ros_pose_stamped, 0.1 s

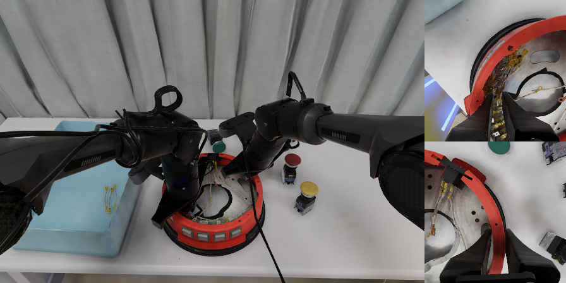R 451 -100 62, 32 12 -94, 47 -88 5, 17. L 344 37 66, 8 -1 -100, 85 -52 7, 11. Camera -2 -16 552, 75 0 -66, -1 -100 -1
right_pose: {position: {x: 0.4514, y: -0.1004, z: 0.0616}, orientation: {x: -0.955, y: -0.242, z: -0.172, w: 0.017}}
right_gripper: {position: 0.0175}
left_pose: {position: {x: 0.3440, y: 0.0365, z: 0.0661}, orientation: {x: 0.872, y: 0.488, z: 0.034, w: 0.024}}
left_gripper: {position: 0.0113}

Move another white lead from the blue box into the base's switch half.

right_pose: {position: {x: 0.4488, y: -0.1035, z: 0.0569}, orientation: {x: -0.959, y: -0.230, z: -0.161, w: 0.019}}
right_gripper: {position: 0.0127}
left_pose: {position: {x: 0.3436, y: 0.0336, z: 0.0955}, orientation: {x: 0.871, y: 0.487, z: 0.044, w: 0.047}}
left_gripper: {position: 0.0110}
